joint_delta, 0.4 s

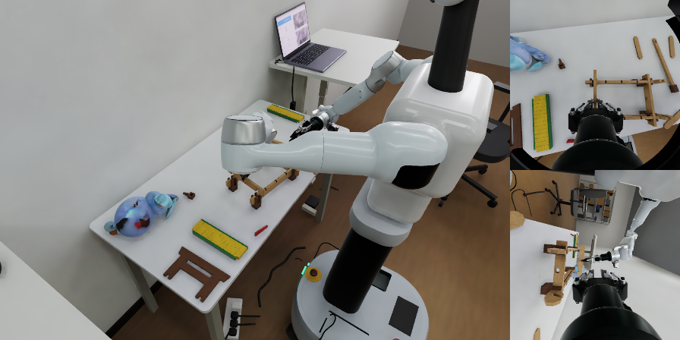R joints -2 39 -84 57 -62 30 83, 458 -175 176, 18 98 8, -15 -5 99, 24. L joints -30 -61 87 -93 -145 24 -49, 525 77 113, 25 -8 -96, -20 -98 3, 10. Camera -2 800 962, 41 -62 -67, -84 -55 0

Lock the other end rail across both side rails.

R499500502500499501499501 L507489507512505499495490
